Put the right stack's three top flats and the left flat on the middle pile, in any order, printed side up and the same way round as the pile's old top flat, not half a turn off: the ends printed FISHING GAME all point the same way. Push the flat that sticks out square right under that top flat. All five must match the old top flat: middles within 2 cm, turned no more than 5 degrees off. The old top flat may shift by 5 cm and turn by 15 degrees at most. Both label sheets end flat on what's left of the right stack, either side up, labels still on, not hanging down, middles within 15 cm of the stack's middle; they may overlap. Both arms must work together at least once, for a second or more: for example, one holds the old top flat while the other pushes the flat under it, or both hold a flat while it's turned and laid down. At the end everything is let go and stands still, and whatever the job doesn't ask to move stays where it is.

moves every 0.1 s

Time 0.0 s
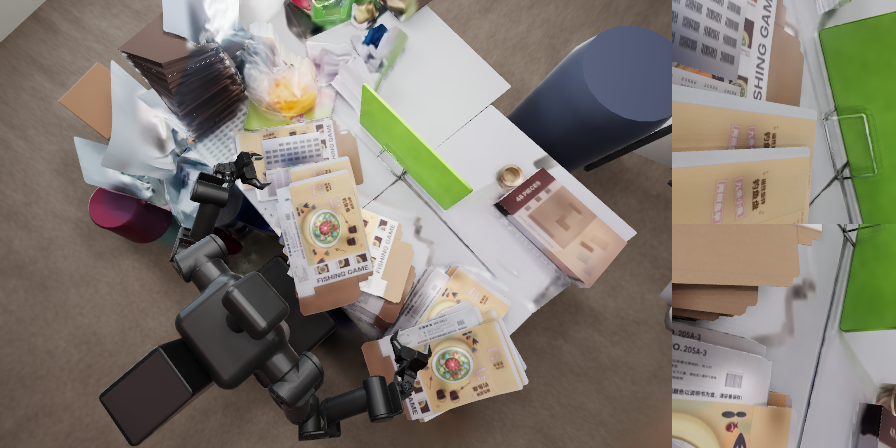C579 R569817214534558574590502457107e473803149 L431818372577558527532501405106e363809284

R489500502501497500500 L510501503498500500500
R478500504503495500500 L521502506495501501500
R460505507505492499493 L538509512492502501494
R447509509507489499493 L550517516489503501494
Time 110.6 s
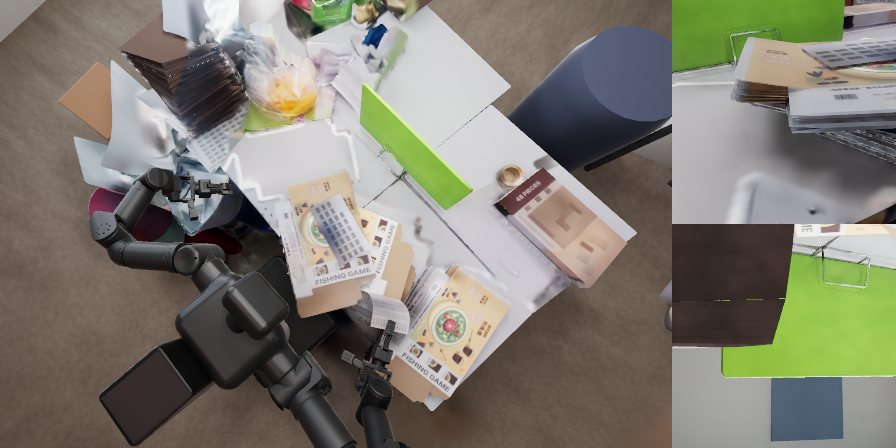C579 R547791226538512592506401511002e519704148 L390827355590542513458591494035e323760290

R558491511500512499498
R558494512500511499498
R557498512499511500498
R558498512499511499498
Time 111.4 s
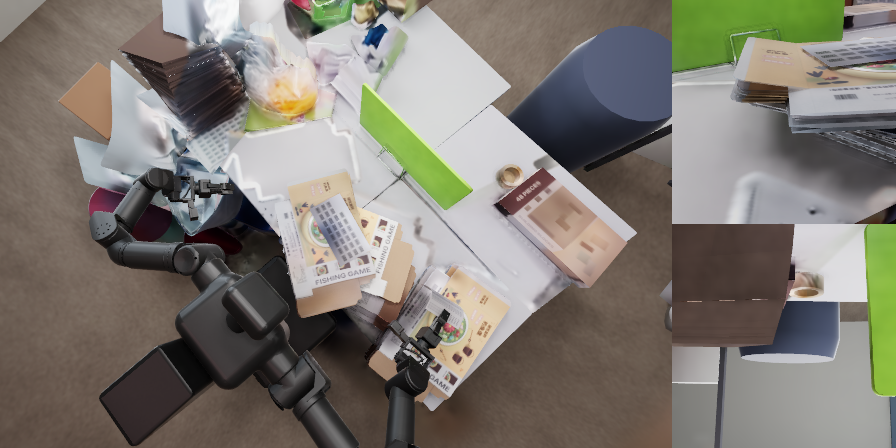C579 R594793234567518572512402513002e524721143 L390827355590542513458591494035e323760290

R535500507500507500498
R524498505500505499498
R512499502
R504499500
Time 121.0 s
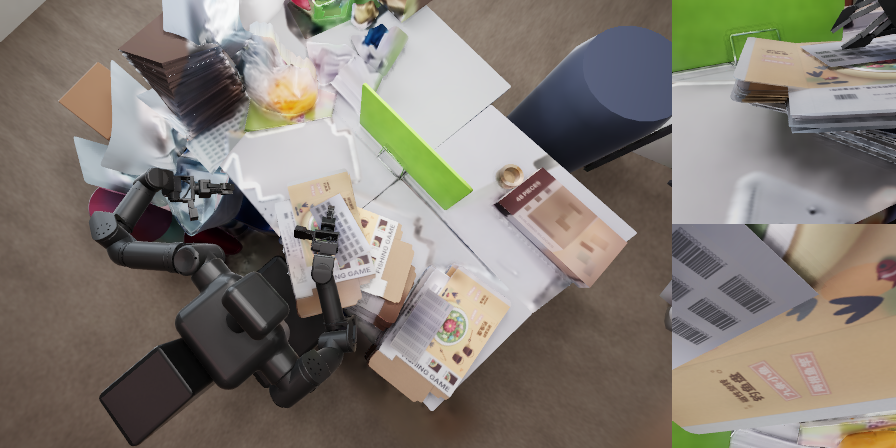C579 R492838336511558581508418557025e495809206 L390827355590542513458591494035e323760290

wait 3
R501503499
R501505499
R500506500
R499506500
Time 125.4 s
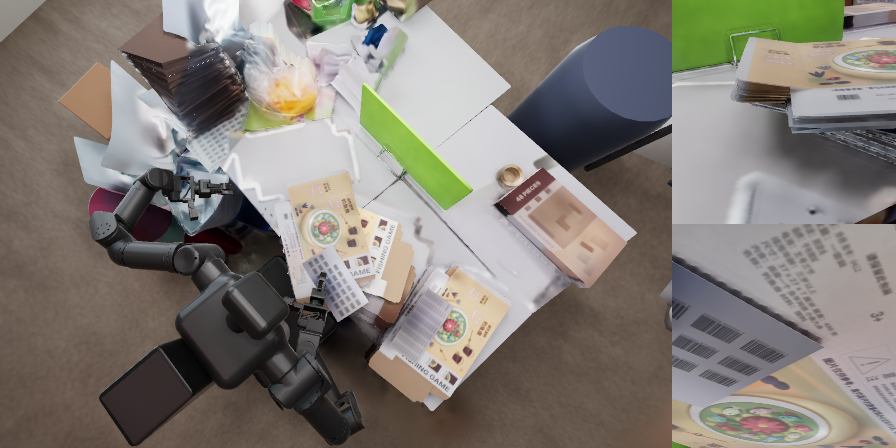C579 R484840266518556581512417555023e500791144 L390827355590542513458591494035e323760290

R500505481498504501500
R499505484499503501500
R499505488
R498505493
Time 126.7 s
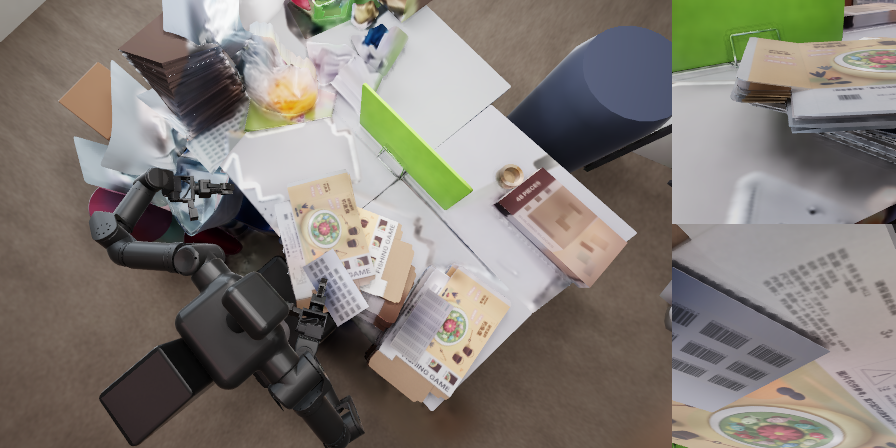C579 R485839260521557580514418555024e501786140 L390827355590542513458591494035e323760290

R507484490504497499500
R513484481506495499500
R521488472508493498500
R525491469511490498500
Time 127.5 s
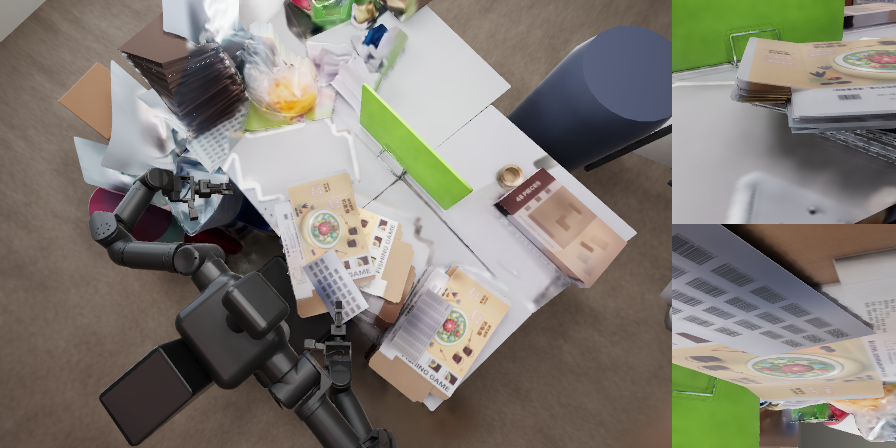C579 R499831239502533594502405533030e520748135 L390827355590542513458591494035e323760290

R530503461510489499500
R529506459509488499500
R527510464508489499500
R524514469508491499500
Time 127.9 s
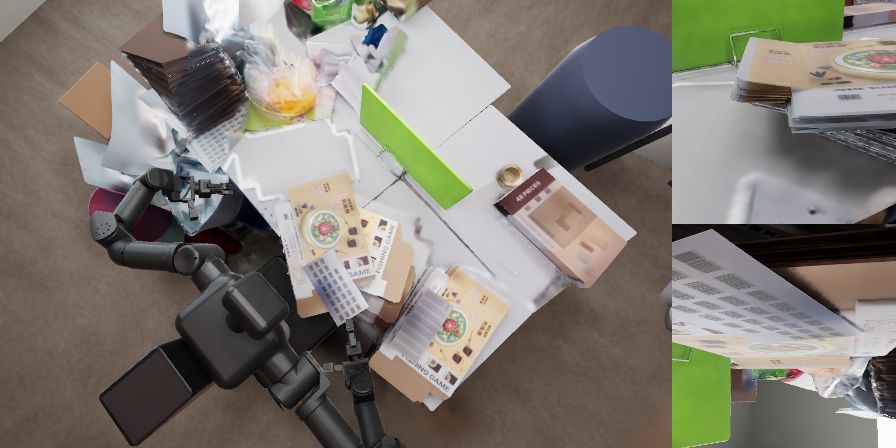C579 R510833222484516597498401516031e521745136 L390827355590542513458591494035e323760290

R516521482509495500505
R509529493509498501505
R503525500507500501500
R503519502504501500500
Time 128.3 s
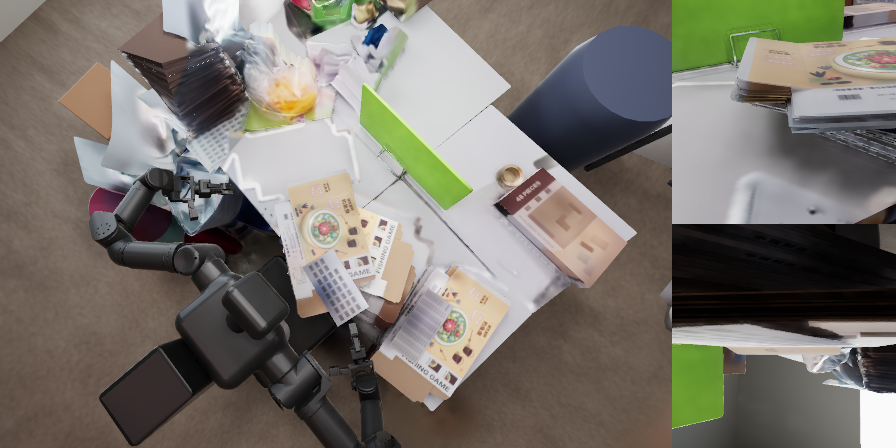C579 R513843218481506598499400505036e517759136 L390827355590542513458591494035e323760290

R502509502
R501502501
hold
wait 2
R499499506
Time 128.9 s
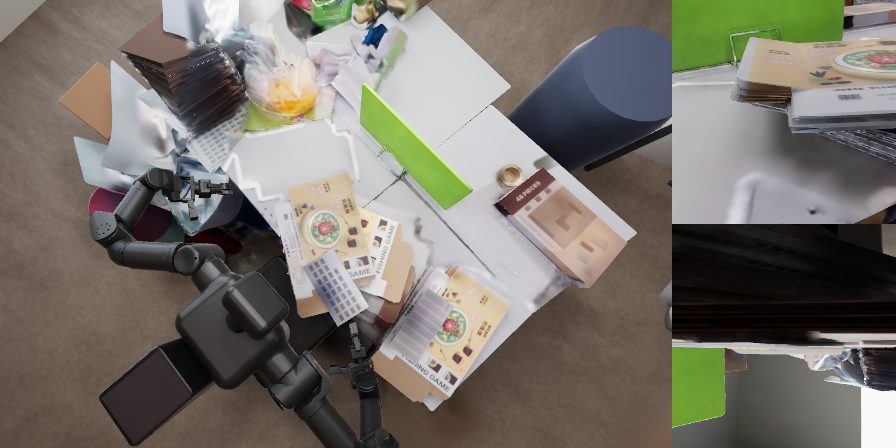C579 R513844219481505598499400505036e516762136 L390827355590542513458591494035e323760290

R498500510
R496499519501500501493
R495499526502500501493
R495498526502500500485
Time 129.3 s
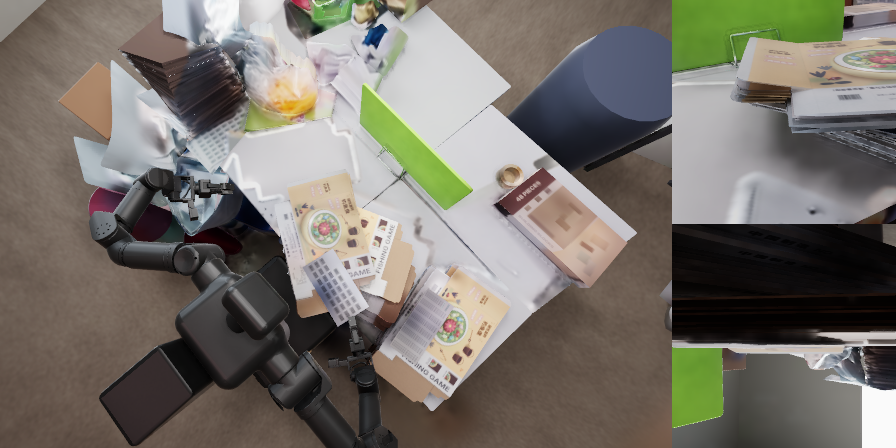C579 R512844226481504598500400504029e516765137 L390827355590542513458591494035e323760290

R495499523501500500489
R497499515501500500481
R498498508501500500486
R499499503500500500484
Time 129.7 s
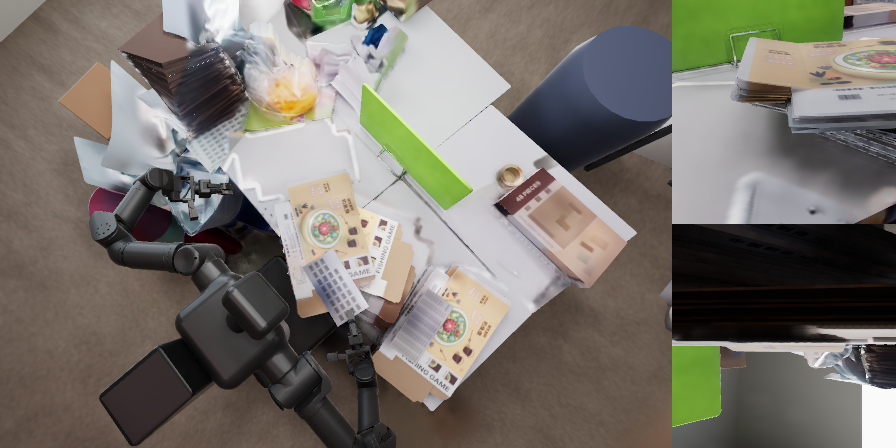C579 R511844231481503598499400503005e516767138 L390827355590542513458591494035e323760290

R500499501500500500492
hold
hold
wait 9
R500495500
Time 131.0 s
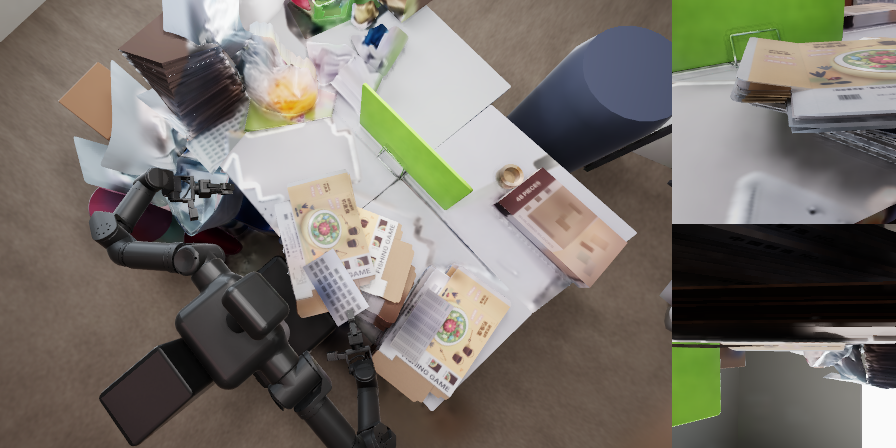C579 R511843231481503598499400503002e516766137 L390827355590542513458591494035e323760290

R500490500
R500481499
R501473498
R506464495500502500498
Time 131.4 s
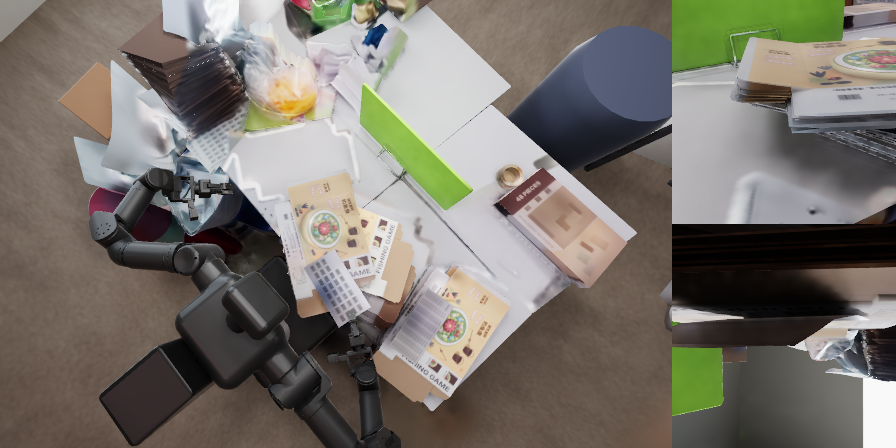C579 R512834231482503598499400503002e518757137 L390827355590542513458591494035e323760290

R509459492499504500498
R512457490498504500498
R514457489498504500498
R520459488498506499498
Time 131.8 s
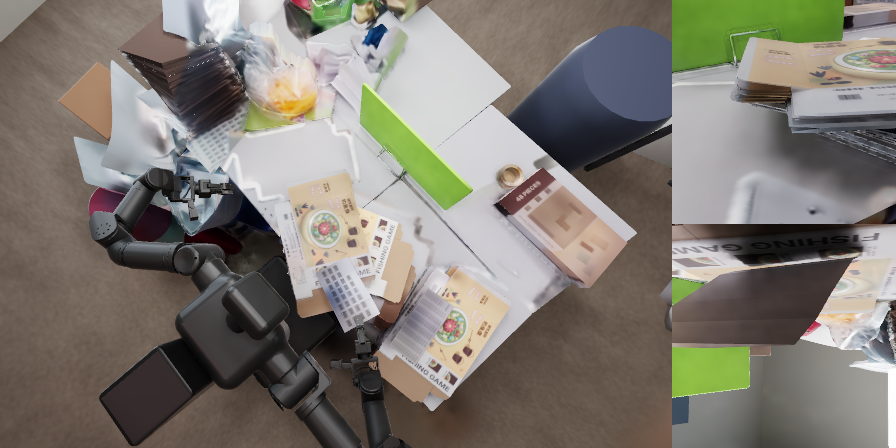C579 R519816227490505599499400505002e522735138 L390827355590542513458591494035e323760290

R524461489498506499498
R531465490499508499498
R538469491499511499498
R545474492498514499498e497467512
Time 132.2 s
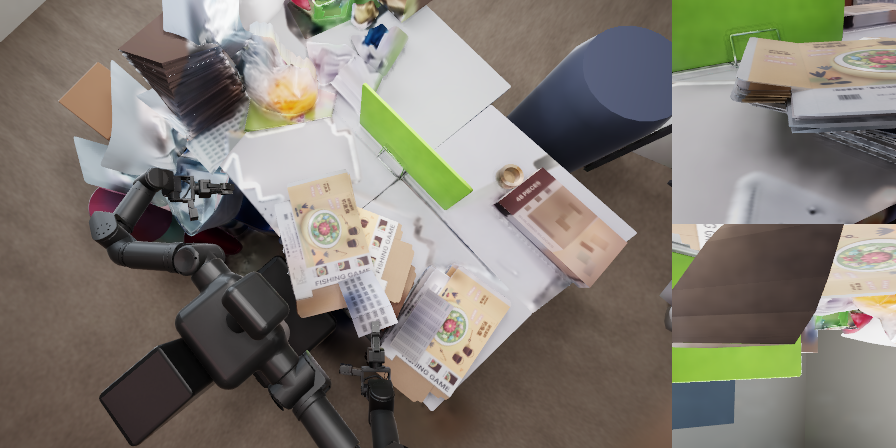C579 R535802223505507600499400507002e522718142 L390827355590542513458591494035e323760290

R551477493498515499498e497473511
R554481493498515500498
R559482493498516499498
R561483493498516498498
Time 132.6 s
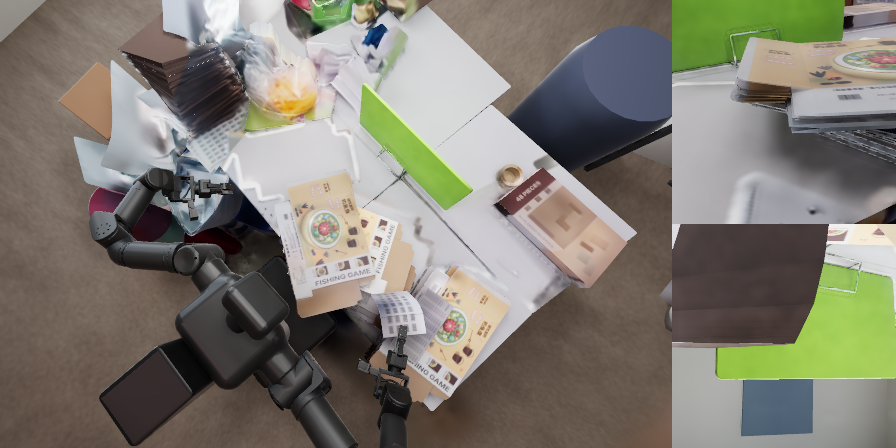C579 R558794220529511595502401510002e520710145 L390827355590542513458591494035e323760290

R560484494499516499498
R560487494499516499498
R559490494498516499498
R559494494499515499498
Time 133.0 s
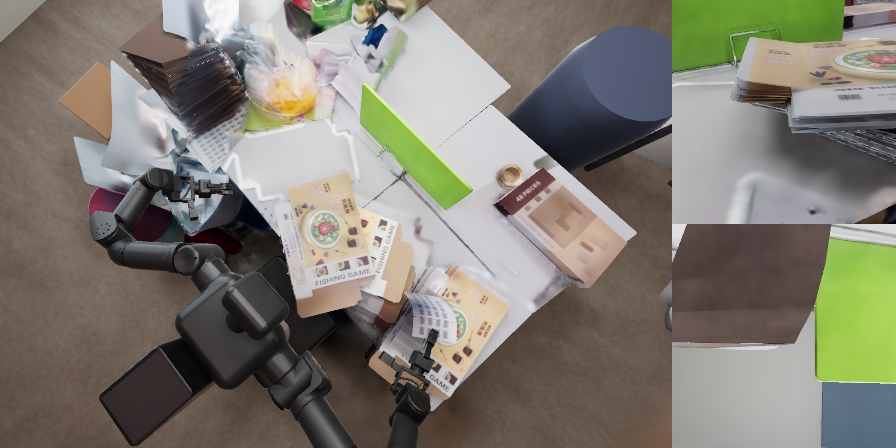C579 R583790218551513585505401512002e520710144 L390827355590542513458591494035e323760290

R559497494499515499498
R559501494498515500498
R558503495498515500498
R558505494499515500498
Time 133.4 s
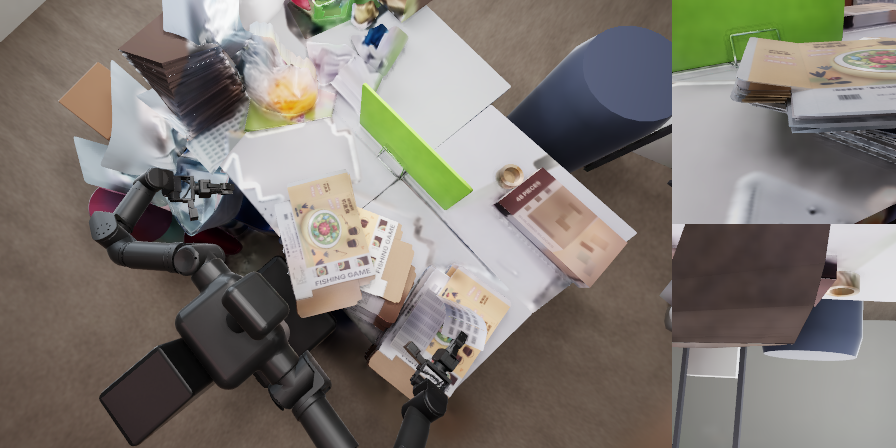C579 R608791215569516571509401514002e523719142 L390827355590542513458591494035e323760290

R557506494499515500498
R554505494499514500498
R549504495500513500498
R536502495500510499498
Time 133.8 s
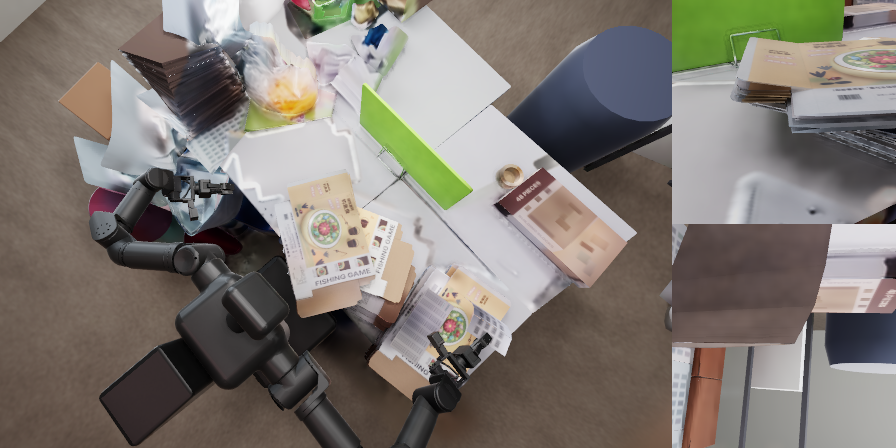C579 R629794213581519556512402515002e525735140 L390827355590542513458591494035e323760290

R524501496501507499498
R512500498501503500498
R504499498
R502498499
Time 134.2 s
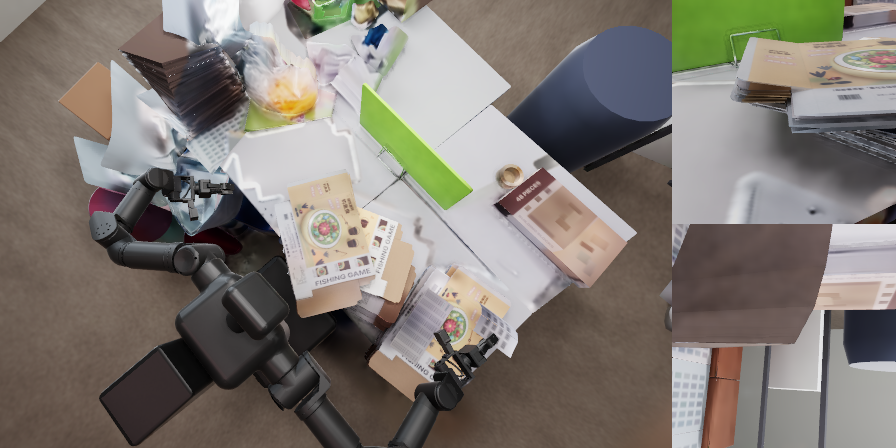C579 R633794213583518553513402514002e525743140 L390827355590542513458591494035e323760290

hold
hold
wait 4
R498505498
R496511495
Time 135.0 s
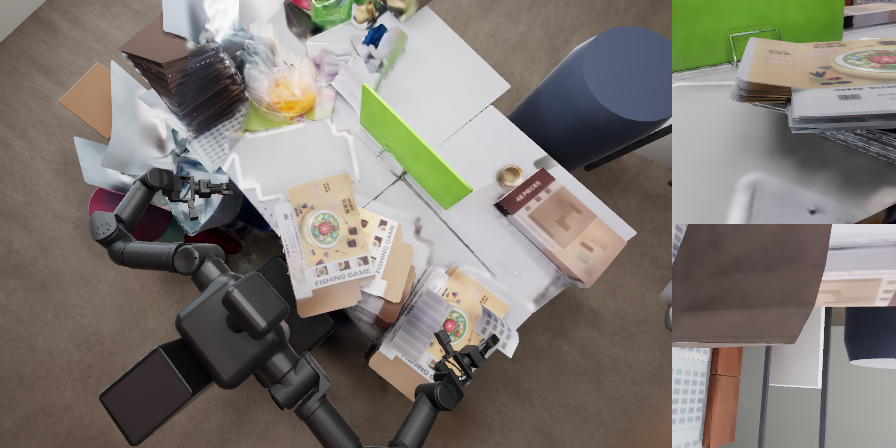C579 R633794212583517553512402514002e525743140 L390827355590542513458591494035e323760290

R491523488
R488529483499501501498
R483533477497501502498
R480533474496500503498
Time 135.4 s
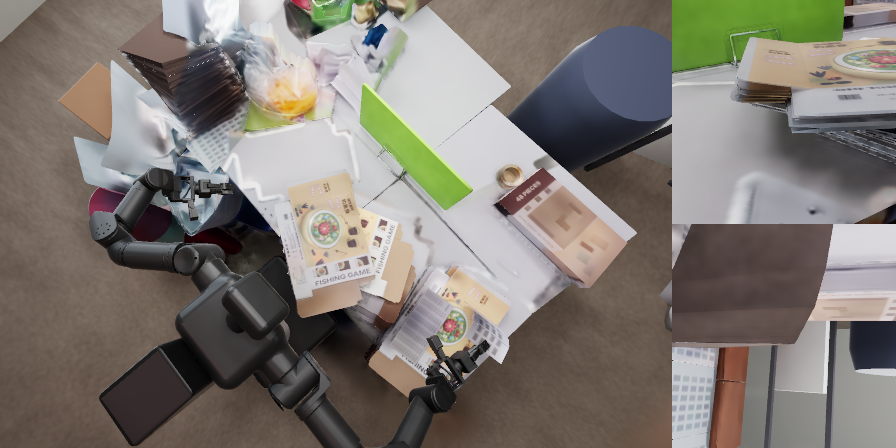C579 R628805205584518552513402514002e524741140 L390827355590542513458591494035e323760290

R478535473495499503498
R477535472495500503498
R477536471496500503498
R477536472496500503498
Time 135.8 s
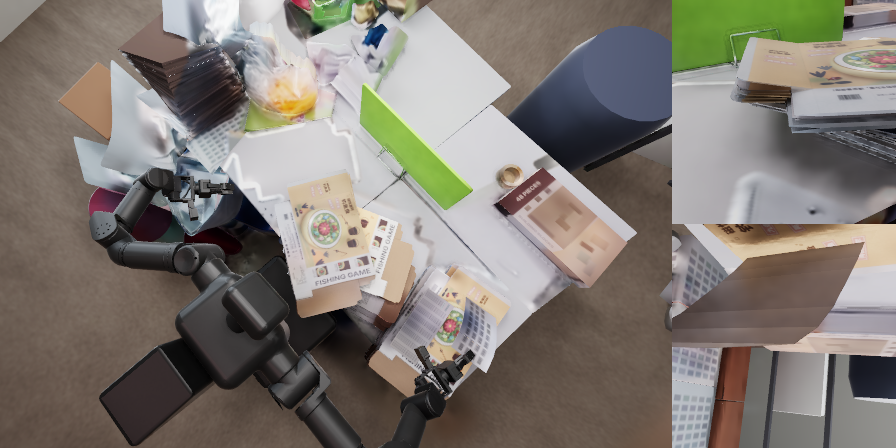C579 R619817194583523551515403519002e524739140 L390827355590542513458591494035e323760290

R479537471496501503498
R480537473497500503498
R480538473498500502498
R481538473498501502498
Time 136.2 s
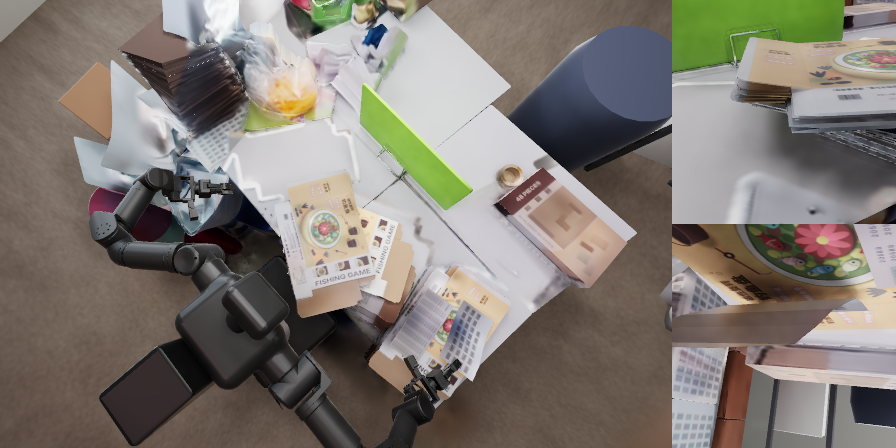C579 R611832183582527550518404522002e523744138 L390827355590542513458591494035e323760290

R481539474498501502498
R482538475498500502498
R483536476
R485533478498501501498
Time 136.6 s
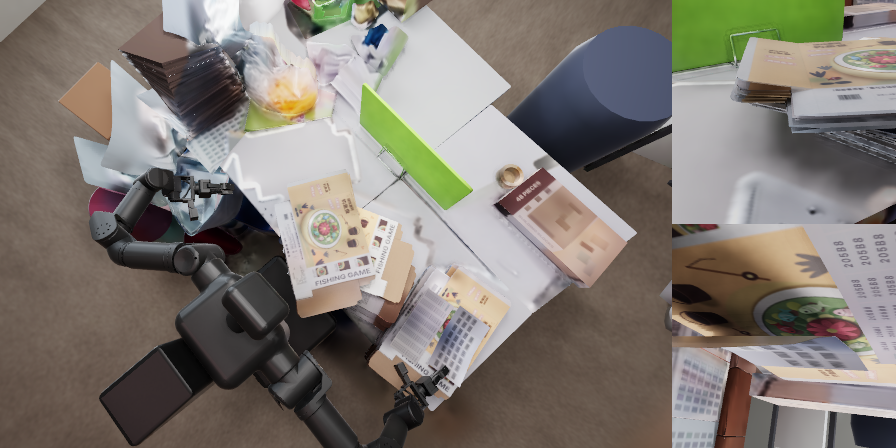C579 R605846174582529550519405524002e519754136 L390827355590542513458591494035e323760290

R487529482499501501514
R489524486500501502500
R495514491500501507510
R499507495501501512500
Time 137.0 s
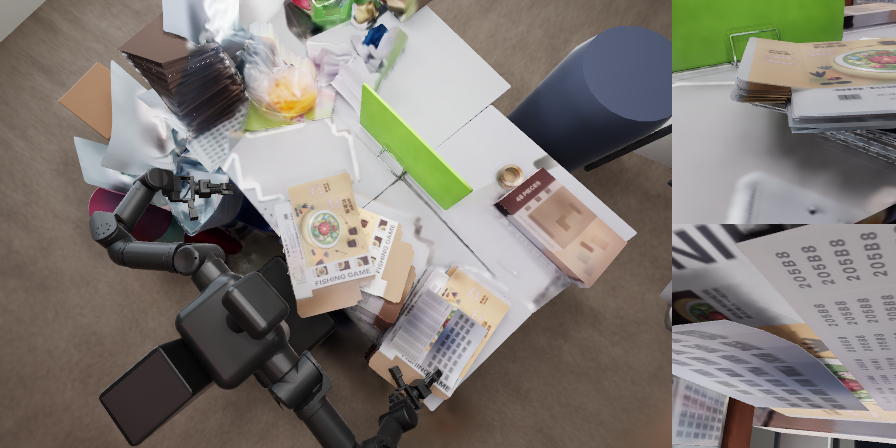C579 R601855170580536549528407524014e517759136 L390827355590542513458591494035e323760290

R503500497498502514515
R503499498494502517515
R494499494495500512512
R486501487497499506506
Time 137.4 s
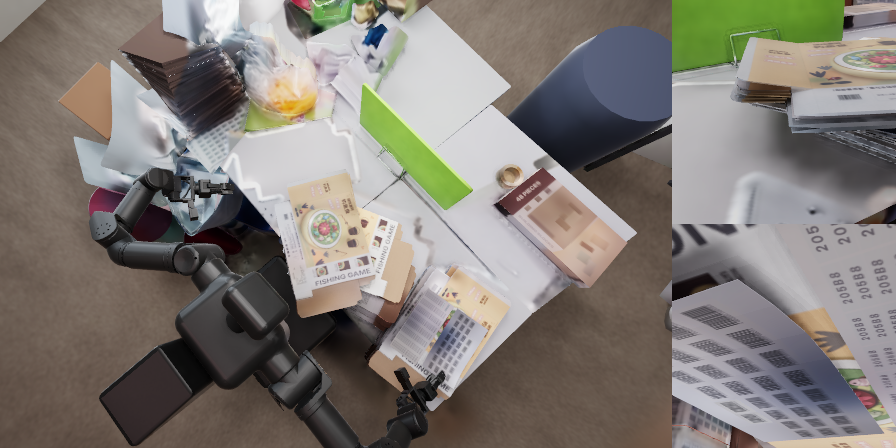C579 R601854168573552545544414527029e520751136 L390827355590542513458591494035e323760290

R479504481498499504500
R480503479
R482504483
R486503488
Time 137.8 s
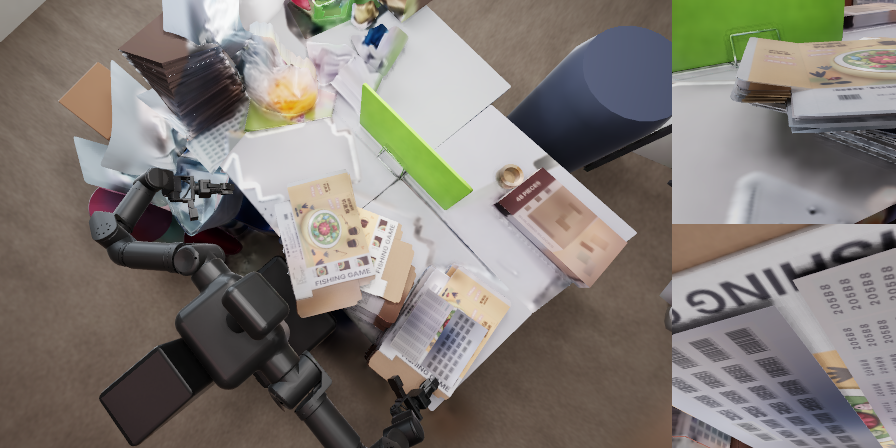C579 R595855161572554545545416528031e521747136 L390827355590542513458591494035e323760290

R492502494
R496502497
R498501499
R498501499
R498502499
R499501499
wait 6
R497493498
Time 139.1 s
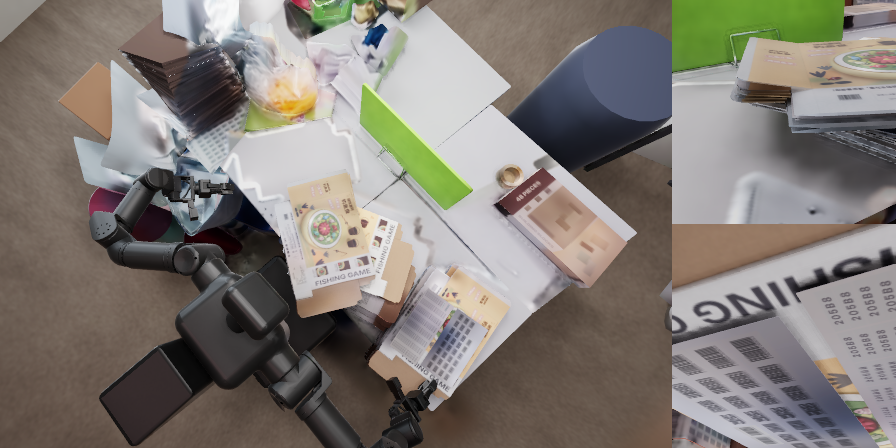C579 R593854160571554545546416529031e522745137 L390827355590542513458591494035e323760290

R495486497
R491470498500500499508
R486460498500500499508
R480455496499499500519
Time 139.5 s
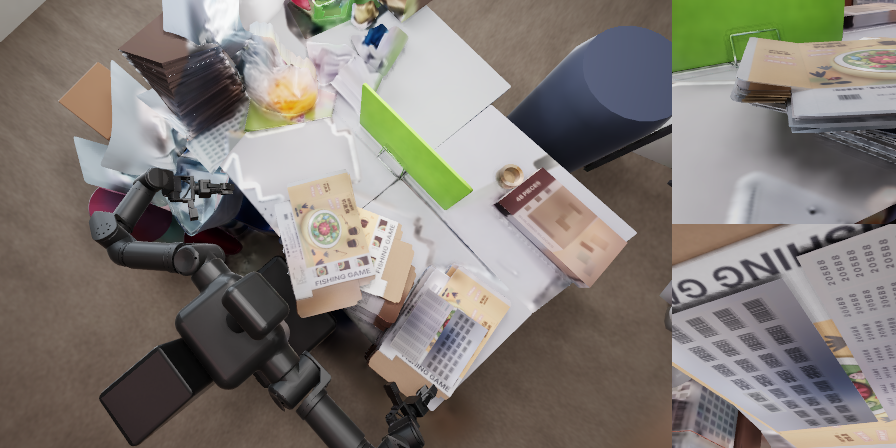C579 R588842158572554544546416528040e525731142 L390827355590542513458591494035e323760290

R476454495499499501515
R480463496499499501516
R487472498500500500509
R495485500501500499505
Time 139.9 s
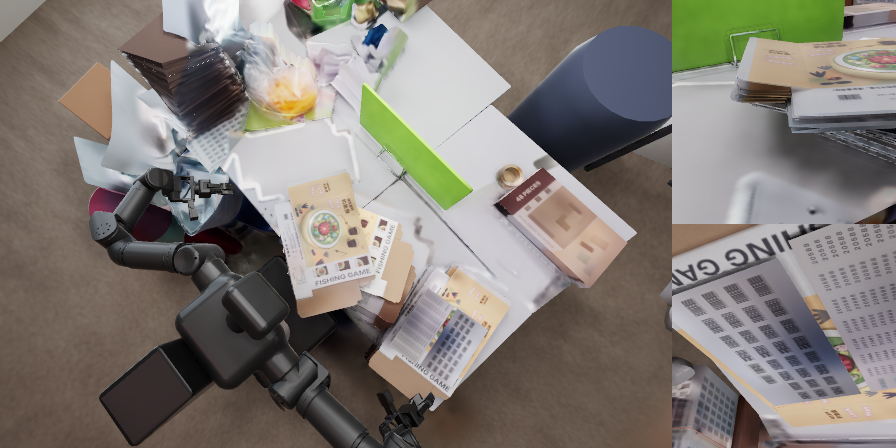C579 R581829156571555544547417529058e527717149 L390827355590542513458591494035e323760290

R500494502
R501498503
R502498503
R502498503
R502498503
R501498502
